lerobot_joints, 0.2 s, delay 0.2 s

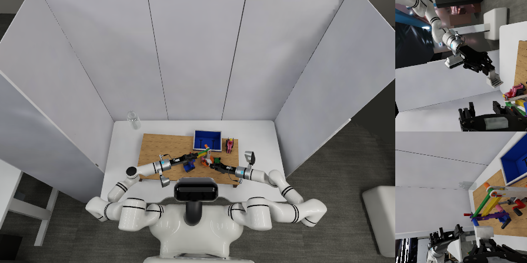R joints -2 66 -120 -108 -39 -38 171, 281 -93 326, 33 88 -35, -8 -34 -94, 14. L joints -9 -89 117 98 -137 -40 -162, 317 3 376, 32 -95 -7, 11 11 -99, 43. Camera -162 13 1510, 48 -2 -87, -1 -100 2
{"right_j1.pos": -2.0, "right_j2.pos": 65.5, "right_j3.pos": -119.5, "right_j4.pos": -107.5, "right_j5.pos": -38.8, "right_j6.pos": -37.5, "right_j7.pos": 170.8, "right_grip.pos": 22, "left_j1.pos": -9.0, "left_j2.pos": -88.8, "left_j3.pos": 116.8, "left_j4.pos": 98.5, "left_j5.pos": -137.0, "left_j6.pos": -40.2, "left_j7.pos": -162.4, "left_grip.pos": 71}

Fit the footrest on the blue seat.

{"right_j1.pos": -2.0, "right_j2.pos": 65.5, "right_j3.pos": -119.5, "right_j4.pos": -107.5, "right_j5.pos": -38.8, "right_j6.pos": -37.5, "right_j7.pos": 170.8, "right_grip.pos": 0, "left_j1.pos": -3.7, "left_j2.pos": -107.2, "left_j3.pos": 116.0, "left_j4.pos": 79.6, "left_j5.pos": -141.3, "left_j6.pos": -55.6, "left_j7.pos": -150.8, "left_grip.pos": 72}
